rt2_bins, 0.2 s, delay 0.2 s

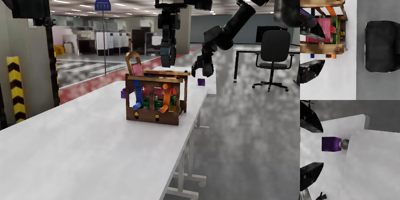R 300 -702 55, 17 -68 -72, 97 23 1, 70. L 348 32 214, 0 1 -100, 3 100 1, 50. Camera 174 842 318, 27 -92 -27, -96 -28 0

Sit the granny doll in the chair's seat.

0 127 124 126 126 130 125 70 128 128 128 128 128 128 124
